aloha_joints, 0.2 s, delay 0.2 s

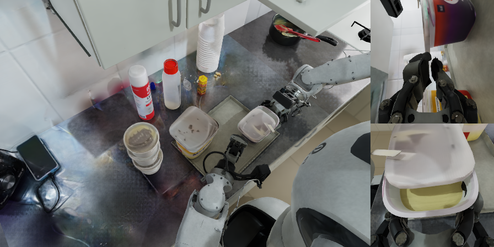R joints 6 -11 -37 -106 -51 -39 -27, 310 -178 45, 10 92 -38, 99 -11 0, 86. L joints 52 -41 -17 -114 141 9 7, 313 -45 91, 30 -95 -10, -1 11 -99, 0. Camera 169 358 820, 37 -37 -85, -69 -72 1
[0.916, -0.721, -0.289, -1.996, 2.463, 0.154, 0.118, 0.00, 0.103, -0.193, -0.647, -1.843, -0.892, -0.678, -0.463, 0.72]

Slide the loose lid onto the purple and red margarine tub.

[0.899, -0.794, -0.285, -1.964, 2.471, 0.115, 0.101, 0.00, 0.103, -0.193, -0.647, -1.843, -0.892, -0.678, -0.463, 0.67]
